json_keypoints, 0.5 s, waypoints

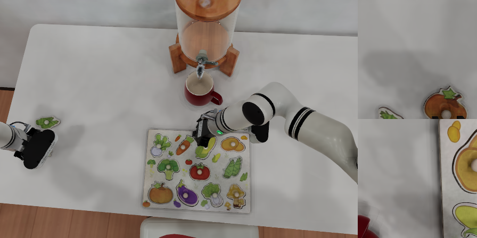R 351 11 16, 5 39 -92, -99 13 0, 0. L 317 483 31, 9 17 -98, -89 45 0, 28. Camera 156 18 836, 28 5 -96, 0 -100 -5
{"right": {"points": [344.6, -36.5, 126.1, 360.6, 9.3, 15.9, 340.8, 12.0, 15.9]}, "left": {"points": [306.5, 461.8, 148.8, 295.3, 493.4, 31.1, 338.4, 471.9, 31.1]}}

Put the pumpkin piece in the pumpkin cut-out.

{"left": {"points": [304.6, 457.7, 134.0, 300.0, 487.1, 16.5, 330.0, 472.0, 16.4]}}
